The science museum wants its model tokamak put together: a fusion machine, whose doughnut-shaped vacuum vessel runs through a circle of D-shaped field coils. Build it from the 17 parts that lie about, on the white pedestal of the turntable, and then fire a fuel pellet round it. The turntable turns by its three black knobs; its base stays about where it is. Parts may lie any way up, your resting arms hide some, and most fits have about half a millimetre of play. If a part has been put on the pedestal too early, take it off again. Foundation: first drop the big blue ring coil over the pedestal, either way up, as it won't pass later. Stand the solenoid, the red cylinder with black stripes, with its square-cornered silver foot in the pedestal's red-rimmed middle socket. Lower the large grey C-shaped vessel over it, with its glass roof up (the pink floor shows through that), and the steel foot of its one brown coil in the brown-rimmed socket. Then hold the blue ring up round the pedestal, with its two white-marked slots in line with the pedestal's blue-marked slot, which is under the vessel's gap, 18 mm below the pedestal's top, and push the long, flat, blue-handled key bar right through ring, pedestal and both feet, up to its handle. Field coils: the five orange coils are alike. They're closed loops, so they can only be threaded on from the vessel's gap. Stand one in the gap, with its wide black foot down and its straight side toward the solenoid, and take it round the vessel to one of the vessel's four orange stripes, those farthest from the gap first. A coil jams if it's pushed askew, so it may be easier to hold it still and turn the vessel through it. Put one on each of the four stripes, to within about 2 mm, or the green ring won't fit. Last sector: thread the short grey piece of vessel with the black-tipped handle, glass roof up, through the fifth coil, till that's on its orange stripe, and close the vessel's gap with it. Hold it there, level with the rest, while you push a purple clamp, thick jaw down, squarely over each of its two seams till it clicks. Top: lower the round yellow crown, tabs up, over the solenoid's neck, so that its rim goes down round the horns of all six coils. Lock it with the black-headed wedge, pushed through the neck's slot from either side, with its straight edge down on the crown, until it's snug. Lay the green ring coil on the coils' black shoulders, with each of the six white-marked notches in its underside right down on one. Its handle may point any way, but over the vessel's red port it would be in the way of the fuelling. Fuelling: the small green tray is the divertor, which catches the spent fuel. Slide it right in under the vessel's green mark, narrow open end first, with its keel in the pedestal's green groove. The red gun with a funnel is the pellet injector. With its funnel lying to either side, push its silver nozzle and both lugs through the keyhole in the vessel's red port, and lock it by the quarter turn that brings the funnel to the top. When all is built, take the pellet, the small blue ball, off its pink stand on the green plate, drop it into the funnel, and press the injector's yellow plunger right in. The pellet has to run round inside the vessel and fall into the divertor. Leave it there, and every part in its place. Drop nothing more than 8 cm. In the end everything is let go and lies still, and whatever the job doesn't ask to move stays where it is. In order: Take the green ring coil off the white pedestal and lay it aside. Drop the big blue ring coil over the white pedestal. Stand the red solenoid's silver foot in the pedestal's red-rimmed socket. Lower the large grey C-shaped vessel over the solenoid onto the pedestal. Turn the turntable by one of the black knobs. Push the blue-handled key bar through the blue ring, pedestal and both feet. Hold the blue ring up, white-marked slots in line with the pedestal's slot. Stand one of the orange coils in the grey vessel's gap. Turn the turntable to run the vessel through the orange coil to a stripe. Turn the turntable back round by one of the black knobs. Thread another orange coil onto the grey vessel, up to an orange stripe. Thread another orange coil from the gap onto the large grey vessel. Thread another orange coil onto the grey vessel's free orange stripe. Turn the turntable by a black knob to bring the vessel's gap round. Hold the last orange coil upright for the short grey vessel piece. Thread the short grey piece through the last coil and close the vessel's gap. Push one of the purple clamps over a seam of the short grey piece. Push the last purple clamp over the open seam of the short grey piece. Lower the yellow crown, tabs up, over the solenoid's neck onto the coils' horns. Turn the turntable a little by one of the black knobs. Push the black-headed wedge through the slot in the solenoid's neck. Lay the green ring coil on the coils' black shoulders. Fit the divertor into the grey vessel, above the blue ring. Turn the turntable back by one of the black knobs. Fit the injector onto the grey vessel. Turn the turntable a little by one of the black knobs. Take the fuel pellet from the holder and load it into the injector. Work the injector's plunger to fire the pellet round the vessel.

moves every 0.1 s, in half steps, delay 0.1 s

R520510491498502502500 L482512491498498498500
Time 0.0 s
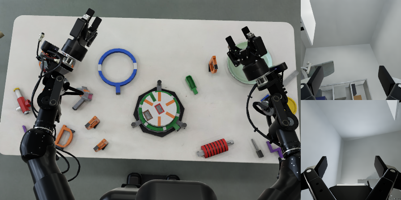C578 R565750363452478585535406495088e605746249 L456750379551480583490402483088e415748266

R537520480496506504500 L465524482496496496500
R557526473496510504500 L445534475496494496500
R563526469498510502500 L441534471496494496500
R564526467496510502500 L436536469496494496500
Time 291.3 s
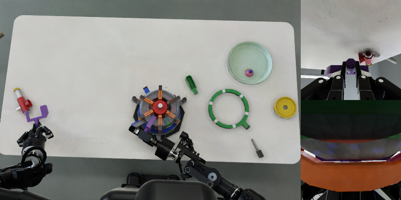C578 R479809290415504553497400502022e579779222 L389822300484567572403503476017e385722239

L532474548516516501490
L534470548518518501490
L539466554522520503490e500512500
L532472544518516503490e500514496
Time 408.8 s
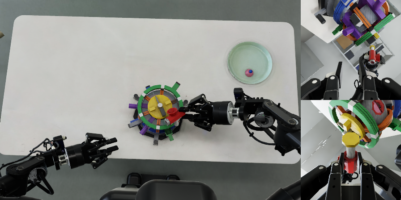C578 R525778299415552510470438573027e610709251 L469792275591527531492438578030e383726231

R577498510485516489490 L493524486478492507500
R574502508481520489490 L491524486474488507500
R574508506477524487490 L491528486470484505500
R553526509475524487490 L498528490470484503500
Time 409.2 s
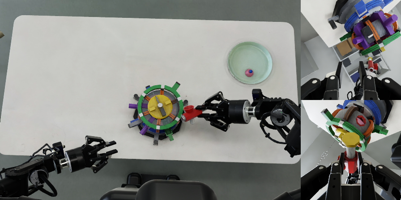C578 R541779301422562512476454585027e613705247 L467799272587537533486456588030e383725231

R529542513475524487490 L504528496470482503500
R516552505475520485490e477490529 L518530505470480501500
R518554503473520485490e473488531 L532532508470480499500
R520548503477518485490 L551532512472482499500
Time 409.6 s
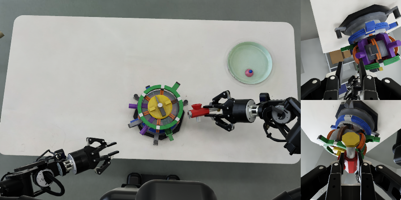C578 R546787303430570513487470594027e611704248 L469805273581546536474473593030e383727232

R518544501479518485490 L561534513474484499500
R514534499483514489490 L555522509482490497500
R512530497486510491490 L556520505486494499500
R514532497485512489490e475490523 L562528505484494501500
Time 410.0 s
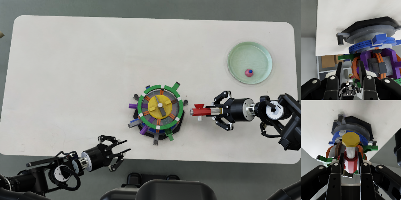C578 R549794304438577510496483599027e608703252 L478812275577553536464489593030e386736237

R514534497483514487490e473488525 L572528502484494499500
R512532499485514485490 L568532503488498501500
R506532498485514487490 L566536503492500500500
R504532496485512489490 L560534505494500500500
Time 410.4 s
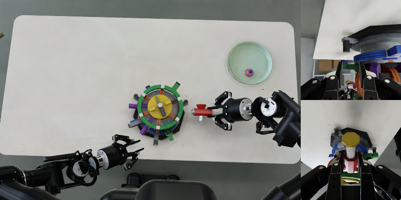C578 R552801303447584507507496600027e603702257 L492820276575558533461498592030e393748243

R504522498492508492490 L540522502
R488516499496504496490e477496517 L532516506
R476514499e473496521 L527520511
R472514497498500496490 L527518511
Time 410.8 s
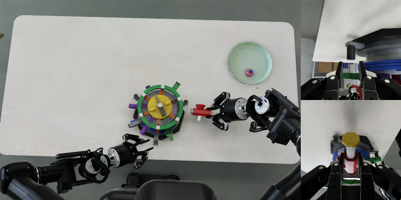C578 R549805304449586506511499599027e599703260 L500825277575558532461500592030e399754246

R478512499 L522516509
R482510499 L518512507
R486508499 L514510507
R488508499 L510508508
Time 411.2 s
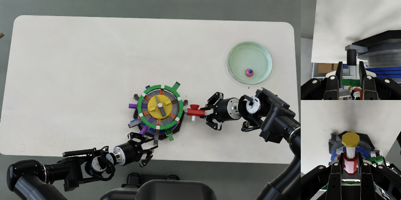C578 R545806304451587506511500599027e596703263 L503828279575558532461500592030e403758247

R488506499 L510508506
R488508499498500498490 L512510505
R490508498e483498511 L512508503
R494504500 L506504502
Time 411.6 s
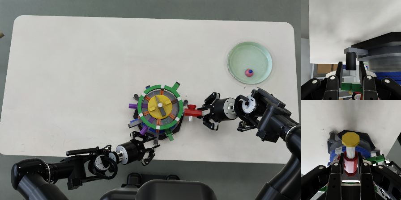C578 R543807304451587505512500599027e595703264 L505829280575558532461500592030e405759248

hold
hold
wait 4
R498500498500502500490
R496498498
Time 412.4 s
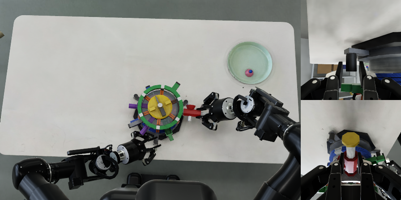C578 R542808304451587506512500599027e593703265 L506830280575558532461500592030e406760248

R496498498500502498490
R498498500
R496498498
R494498498
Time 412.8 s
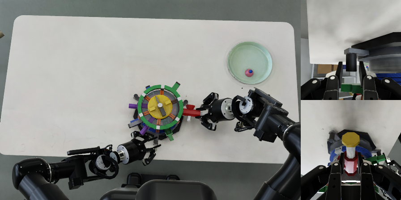C578 R542807304452588506513500599027e593702265 L506830280575558532461500592030e406760248

R492500500
R490500500
R490500500
R490500500
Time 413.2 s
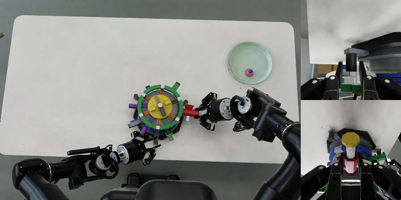C578 R541807304452588506513500599027e592702265 L506830280575558532461500592030e406760248

R490500500
R490500500
R488498501e486494505
R488498501e486492505
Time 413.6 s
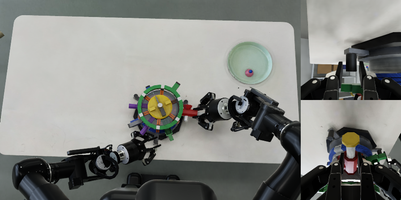C578 R539808304452588506513501599027e591702266 L506830280575558532461500592030e406760248

R492498500
R494498500
hold
hold
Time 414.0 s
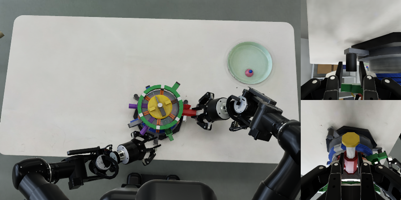C578 R538808304453588506513500599027e590701266 L506830280575558532461500592030e406760248

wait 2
R498500500514500499490
R500502500528500499490
R500500496534500498490
R500498496534500498490
R498498494534500498490
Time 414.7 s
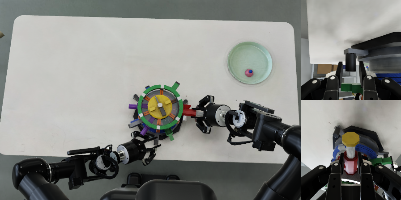C578 R538808305454586524513480597027e592700264 L506830280575558532461500592030e406760248

R500500496534500496490
R500502494534500496490
R500502496534500496490
R500502494532498496490
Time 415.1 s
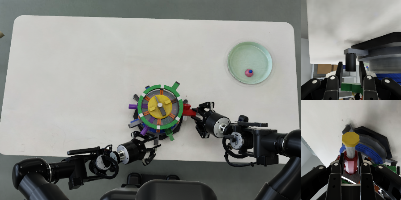C578 R538808305457577548512452587027e594704264 L506830280575558532461500592030e406760248

R500504494534498496490
R500504494534500496490e526568497
R500506494534500496490e562598467
R500504494532502498490
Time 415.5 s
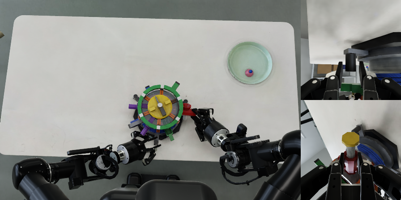C578 R538807305459563566507430571027e599717262 L506830280575558532461500592030e406760248

R500504494532502498490
R500506494532502498490
R500506492532502500490
R500506492532500498490
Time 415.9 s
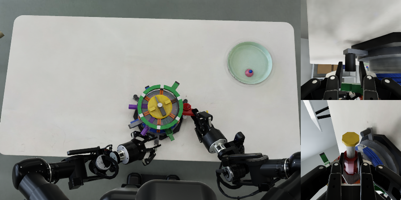C578 R538807305461548578505416554027e609736250 L506830280575558532461500592030e406760248

R500506492532500498490
R500506494532502498490e496582420
R500506494532502498490
R500506494534502496490
